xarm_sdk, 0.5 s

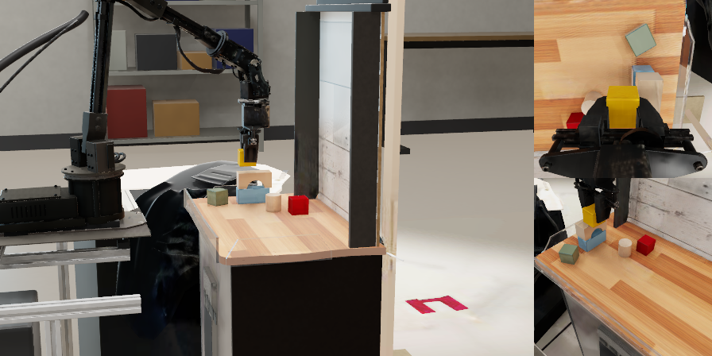R 283 107 99, 0 2 -100, 7 100 2, 28. Camera -47 -1340 357, 24 95 -20, 97 -24 -1
arm.set_servo_cartesian([283.3, 107.5, 98.7, 179.0, 0.1, 175.9])
arm.set_gripper_position(424)

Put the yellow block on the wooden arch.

arm.set_servo_cartesian([310.2, 132.4, 99.3, 179.7, -1.2, 175.9])
arm.set_gripper_position(0)
